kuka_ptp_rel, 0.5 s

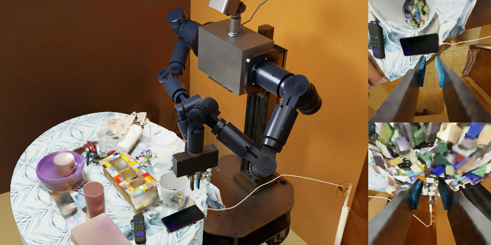R joints 149 -128 6 41 72 -80 -65, 232 103 18, -24 19 -95, -62 -78 -1, 27. L joints -139 -73 144 -106 -53 116 34, 419 318 163, 0 0 -100, -98 18 0, 17. Camera 1127 1303 1279, -46 -69 -56, -83 56 0

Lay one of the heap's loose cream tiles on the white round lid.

R: PTP_REL {A1 -0.02, A2 0.39, A3 0.01, A4 0.59, A5 0.00, A6 0.00, A7 0.59}
R: GRIP(5.9)
L: GRIP(16.3)
